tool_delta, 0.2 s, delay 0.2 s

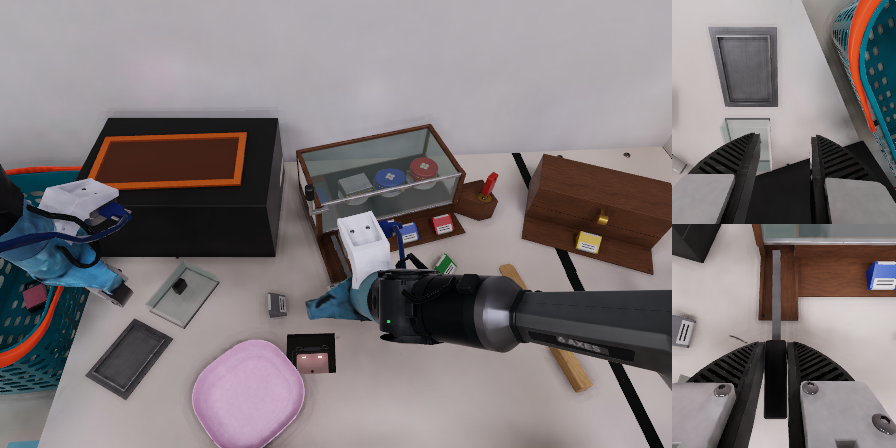R 30 555 330, -18 82 55, 95 0 30, 18. L -315 514 307, 8 98 17, -90 0 44, 43. Camera 752, 0 77 63, 100 0 0

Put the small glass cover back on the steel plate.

R430547461524505466482 L500500500500500500499
